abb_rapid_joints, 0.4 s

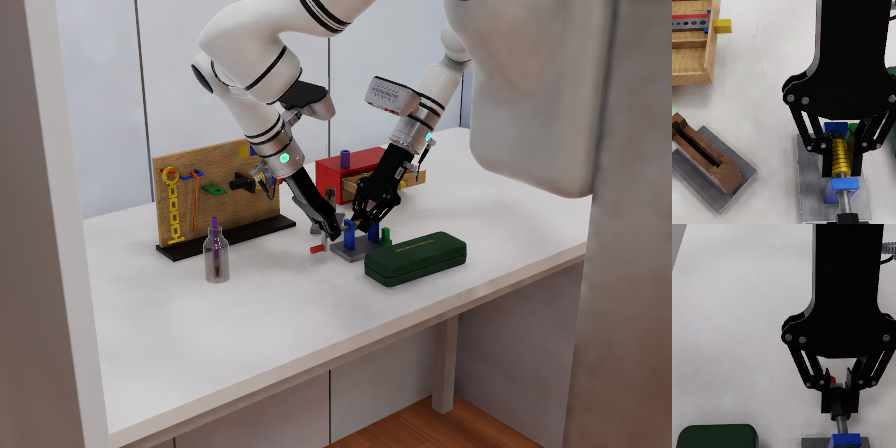R joints 49 103 -136 -62 -93 -45 122, 334 36 50, 5 59 -81, 100 -7 0, 16. L joints -40 -101 110 54 101 72 -101, 340 95 51, -4 -50 -86, -100 9 -1, 15. Camera -631 852 578, 72 -57 -39, -62 -78 0
T_ROB_R: MoveAbsJ [48.9,103.3,-135.5,-61.6,-92.8,-44.8,122.0], vmax, fine, tool0;
T_ROB_R: g_MoveTo 15.8;
T_ROB_L: MoveAbsJ [-40.3,-100.5,110.0,54.4,101.4,71.8,-100.7], vmax, fine, tool0;
T_ROB_L: g_MoveTo 14.9;

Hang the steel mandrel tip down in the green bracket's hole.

T_ROB_R: g_MoveTo 11.5;
T_ROB_L: MoveAbsJ [-38.8,-97.2,108.1,50.8,98.9,74.1,-94.6], vmax, fine, tool0;
T_ROB_L: g_MoveTo 0.0;
